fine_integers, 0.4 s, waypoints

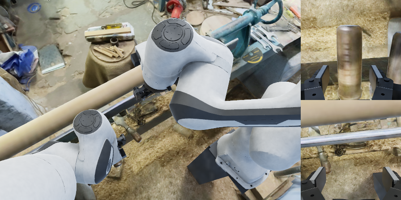R 290 -99 279, 20 -2 -98, -11 -99 0, 71. L 257 116 70, 0 0 -100, 9 100 0, 51. Camera 30 78 865, 37 -23 -90, -54 -84 -1
28973,-9902,27886,31070,-1732,3185,7054,25654,11610,7045,1338,31385,57,5073

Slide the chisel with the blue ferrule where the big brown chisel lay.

28973,-9902,27888,31070,-1732,3186,7053,25214,11662,4567,2071,31329,30,5079
